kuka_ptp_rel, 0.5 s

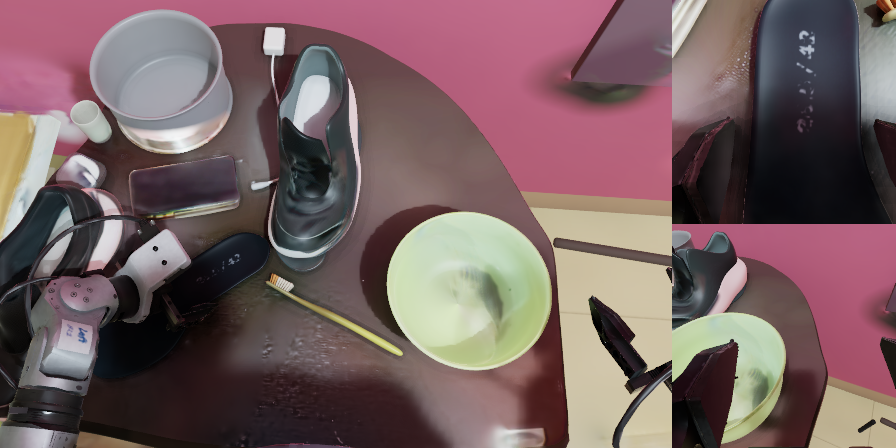R joints 10 -27 -56 -32 28 49 60, 231 -286 197, 89 34 -29, 34 -94 -6, 80. L joints -19 46 -8 8 -4 27 -56, 294 182 14, 38 -54 -75, -81 -58 1, 80. Camera 102 0 729, 35 0 -94, 0 -100 0

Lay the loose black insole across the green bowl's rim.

L: PTP_REL {A1 -0.23, A2 -0.41, A3 -0.36, A4 1.50, A5 0.23, A6 -1.28, A7 0.26}
